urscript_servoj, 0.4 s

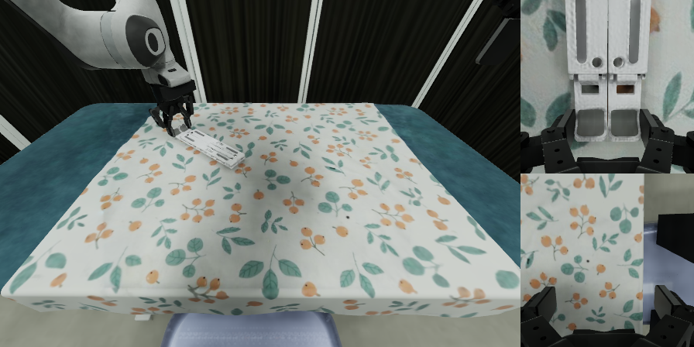R joints 1 -41 0 -153 1 112 45, 326 -245 308, -2 1 -100, -100 -1 2, 85. L joints 5 42 -2 -97 3 139 79, 671 283 25, -1 1 -100, -83 55 1, 54. Camera 137 -17 361, 70 4 -71, 5 -100 0
servoj([0.0147, -0.7121, -0.0005, -2.6774, 0.0102, 1.9514, 0.7823]) # right
rq_move(0) # right
servoj([0.0847, 0.7404, -0.0414, -1.6984, 0.0579, 2.4304, 1.3801]) # left
rq_move(94) # left

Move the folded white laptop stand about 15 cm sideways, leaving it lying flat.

servoj([0.0865, 0.7669, -0.0399, -1.6644, 0.0414, 2.4248, 1.3902]) # left
rq_move(213) # left
